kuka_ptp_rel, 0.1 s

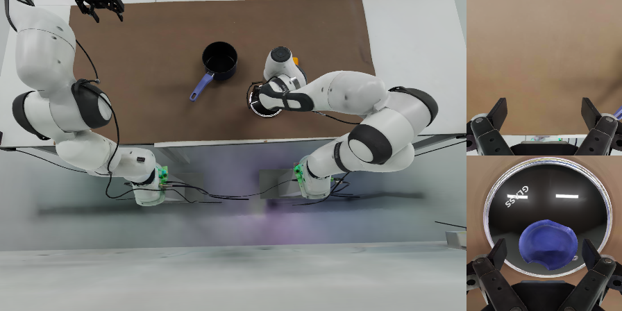R joints 24 -15 10 -155 4 141 31, 326 -187 45, 0 1 -100, 1 -100 -1, 87. L joints -6 -2 5 -95 -1 90 2, 533 438 329, -7 -2 -100, 1 -100 2, 87. Camera -185 0 1137, 21 -1 -98, -4 -100 0

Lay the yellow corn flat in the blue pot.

R: PTP_REL {A1 0.05, A2 -1.06, A3 -0.12, A4 0.30, A5 0.13, A6 -1.30, A7 -0.15}
R: GRIP(87.8)
